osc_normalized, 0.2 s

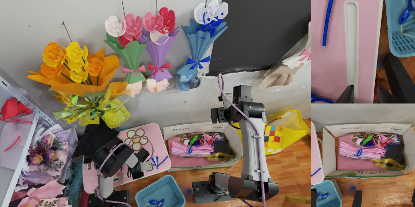R 272 -324 771, 44 -1 -90, -2 -100 0, 90. L 147 131 376, 1 -1 -100, -98 -21 0, 22. Camera -93 12 1455, 57 -3 -82, -10 -99 -3

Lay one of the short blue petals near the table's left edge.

[0.000, 0.000, 0.000, 0.000, 0.000, 0.000, -1.00, 0.153, 0.095, 0.033, 0.002, 0.000, 0.008, 0.48]
